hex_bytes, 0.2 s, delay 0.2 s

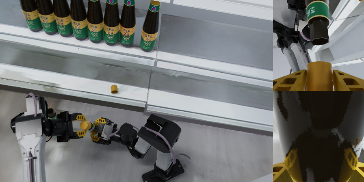R -98 996 423, -92 16 35, 28 -36 89, 62. L -123 784 342, 73 59 35, -12 -39 91, 32. Camera 1108, 8 84 54, 100 -10 0

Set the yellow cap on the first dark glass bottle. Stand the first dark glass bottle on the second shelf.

801800805800800800C7C7FD804804800800800FFF
